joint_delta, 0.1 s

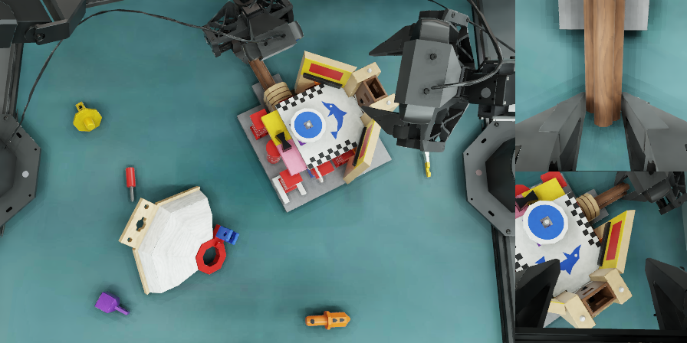R joints 0 -31 35 -29 48 10, 74 -147 254, 35 59 -73, 93 -10 36, 63. L joints 33 40 -18 -14 69 99, 226 4 21, -22 -11 -97, -47 88 0, 23. Camera -158 14 784, 21 -3 -98, 0 -100 3

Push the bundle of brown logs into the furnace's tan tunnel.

L483475503491496492477
